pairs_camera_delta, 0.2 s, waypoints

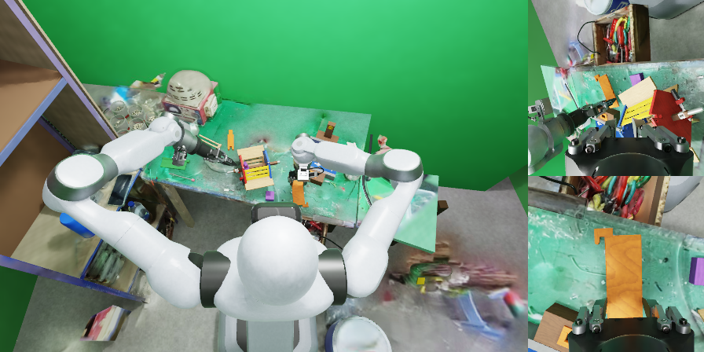R 154 43 1348, 0 48 88, -100 2 0, 51. L -121 -45 1148, 68 34 64, -69 3 72, 23. Camera 1247, 1 -48 -88

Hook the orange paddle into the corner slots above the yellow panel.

R: position x=-3 y=-3 z=-3 rotation rx=+0.3 ry=-0.4 rz=+0.1 grip=-13 | L: position x=+0 y=+0 z=+0 grip=+1
